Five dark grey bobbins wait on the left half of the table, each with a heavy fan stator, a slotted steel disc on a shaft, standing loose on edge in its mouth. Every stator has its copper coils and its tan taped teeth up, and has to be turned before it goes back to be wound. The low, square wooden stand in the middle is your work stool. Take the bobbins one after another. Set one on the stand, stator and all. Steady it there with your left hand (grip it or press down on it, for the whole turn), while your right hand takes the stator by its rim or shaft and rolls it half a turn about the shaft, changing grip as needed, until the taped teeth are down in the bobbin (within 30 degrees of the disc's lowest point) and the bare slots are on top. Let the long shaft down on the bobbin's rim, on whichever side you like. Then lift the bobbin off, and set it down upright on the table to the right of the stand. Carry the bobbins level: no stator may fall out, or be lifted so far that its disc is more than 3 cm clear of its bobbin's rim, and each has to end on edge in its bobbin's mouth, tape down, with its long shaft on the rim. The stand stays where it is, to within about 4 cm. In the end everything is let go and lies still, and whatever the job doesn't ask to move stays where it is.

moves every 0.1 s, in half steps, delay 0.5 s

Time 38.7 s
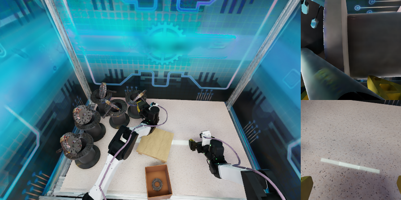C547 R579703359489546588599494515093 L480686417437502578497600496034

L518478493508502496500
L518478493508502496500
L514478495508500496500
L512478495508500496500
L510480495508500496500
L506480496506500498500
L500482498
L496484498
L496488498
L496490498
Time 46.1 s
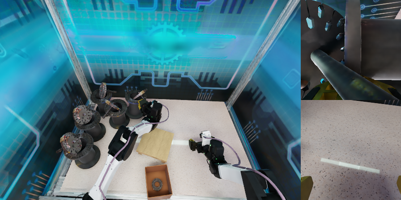C547 R579703359489546588599494515093 L482680417435503576491599489013

L504492502
L502498504
L502506504
L502510502
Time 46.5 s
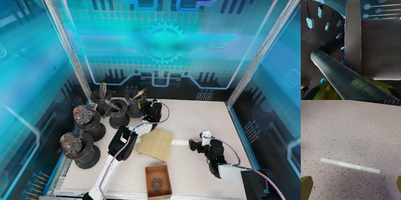C547 R579703359489546588599494515093 L482678417435501576496600495013

L504510502
L502510502
L502510502
L502510502
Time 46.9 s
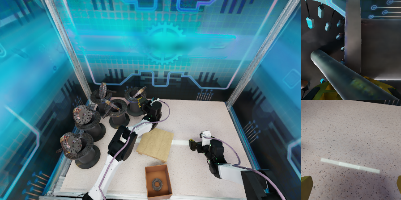C547 R579703359489546588599494515093 L482675417435500576499600499013

L504508502
L502508502
L510496501
L516484501496504502490
L536474494496508502490
L555462489498512502490
L583452473500520500490
L606444458500524500490
L612440437500528500490
L610438423502530500490
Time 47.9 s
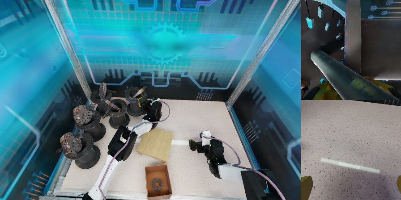C547 R579703359489546588599494515093 L482675417435500576498600498013

L591446408500528500490
L568462400498526502490
L542480399496522504490
L530494402496520504490
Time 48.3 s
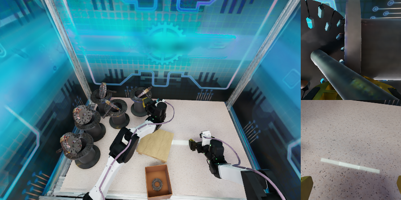C547 R579703359489546588599494515093 L493671413441501581497600497013

L517502407498518502490
L513504407500518500490
L508502403500520500490
L508498399502520498490
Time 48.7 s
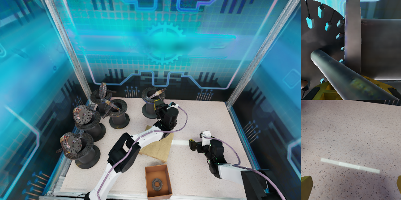C547 R579703359489546588599494515093 L511660398458500591499600499013

L510498393502522498490
L508500391502524496490
L504508392502526498490
L500516396500526500490
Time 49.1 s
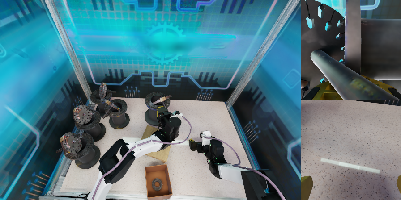C547 R579703359489546588599494515093 L514657382468501595496600497013

L498526404500524500490
L501532412498524504490
L505540422498522504490
L508546429498522506490
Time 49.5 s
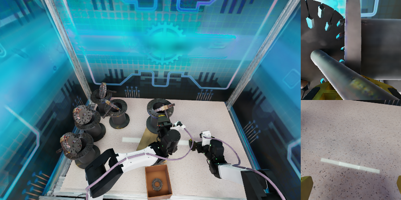C547 R579703359489546588599494515093 L515653364482501598498600499013

L511552441498518506490
L511554451498516508490
L514556465498516508490
L513558475498518508490
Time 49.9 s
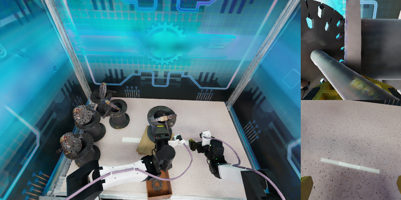C547 R579703359489546588599494515093 L514650347496500600500600500013

L509554487498520508490
L510550493498522508490
L508546500498526508490
L508544504500530506490
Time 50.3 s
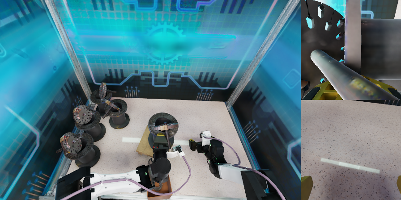C547 R579703359489546588599494515093 L514651337506500600501600500013

L505544510500532506490
L501542514500532504490
L499538516500530504490
L501532516502532502490
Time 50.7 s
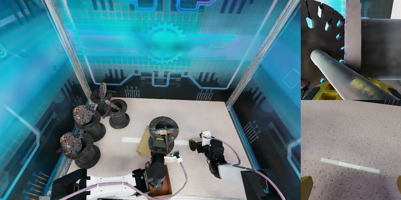C547 R579703359489546588599494515093 L513654334515500599500600500013

L503526516502532500490
L505524514502532500490
L505520514502532500490
L507516512504532500490
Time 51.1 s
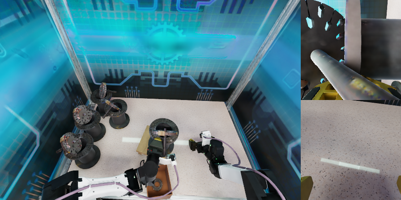C547 R579703359489546588599494515093 L511658335529502596498600498013

L507514512504530498490
L507508512506530496490
L507504512506530496490
L505498512508530494490
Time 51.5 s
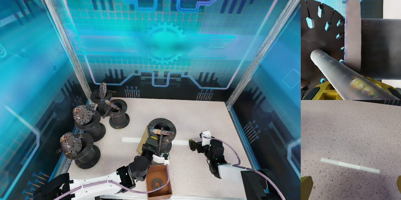C547 R579703359489546588599494515093 L508660338540504592497600497013

L507494510510528491490
L508494508510526491490
L510494505510524493490
L512496505510522493490
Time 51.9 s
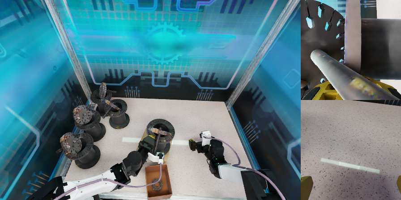C547 R579703359489546588599494515093 L506663341550508586495600494013

L512496503512520493490
L514496501512518493490
L514496499512514493490
L516496497512512493490
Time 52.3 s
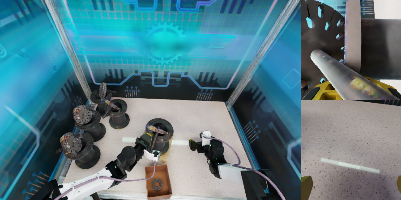C547 R579703359489546588599494515093 L504663343558508581495600493013

L516496497512510493490
L514496497512508493490
L512496499512508493490
L512494501510506493490
